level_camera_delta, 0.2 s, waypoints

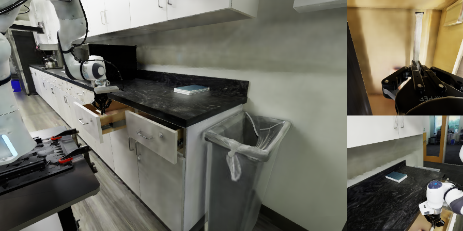R -455 350 1013, -1 100 -2, -72 -2 -70, 9. Camera 248, 0 34 94, 100 -1 0

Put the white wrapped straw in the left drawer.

R499516505503499498499
